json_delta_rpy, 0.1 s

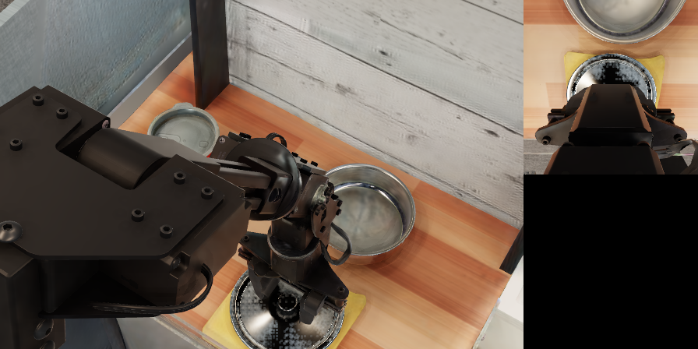R 252 19 22, 1 0 -100, 6 -100 0, 32. Camera 2 -137 628, 45 33 -83, 59 -80 0

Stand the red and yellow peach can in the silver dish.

{"arm": {"position": {"x": 0.0, "y": 1.8, "z": 11.8}, "rotation": {"roll": 0.0, "pitch": -0.1, "yaw": 0.2}, "grip": 0.70}}
